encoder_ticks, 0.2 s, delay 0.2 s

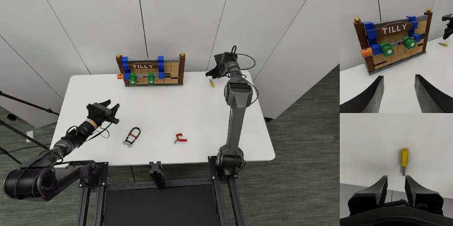R joints -9 137 -113 6 55 -22, 535 -367 62, 28 4 -96, -19 98 -1, 30. L joints -1 65 -10 47 -43 -29, 276 196 215, 83 -50 -25, -52 -86 -1, 42. Camera -171 -48 936, 47 -2 -88, -5 -100 0
1948,3607,763,2111,2679,1801,30,2036,2784,1930,2580,1560,1720,42

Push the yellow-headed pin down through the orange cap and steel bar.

1945,3614,760,2126,2688,1794,30,2037,2781,1940,2583,1548,1715,42
